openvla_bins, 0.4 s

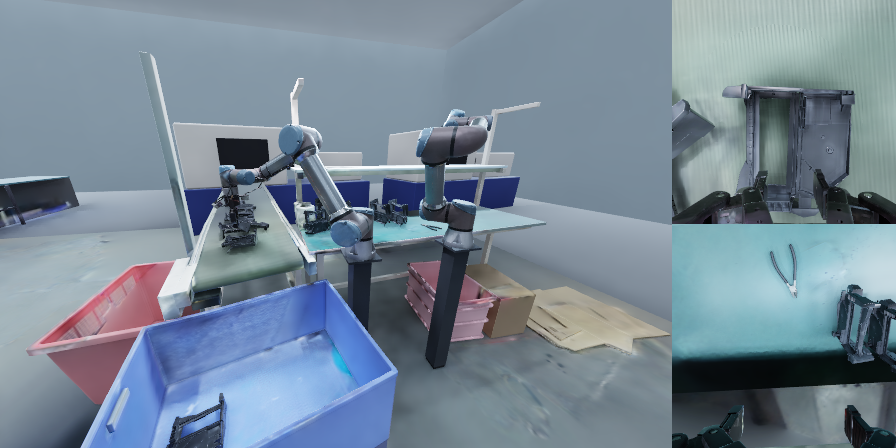R 644 -401 1408, -12 70 71, -98 5 -21, 88. L -562 6 1198, 0 95 31, 30 29 -91, 44. Camera 473, 0 -95 -30

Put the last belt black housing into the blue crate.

128 128 128 128 128 128 255 128 128 129 128 128 128 129
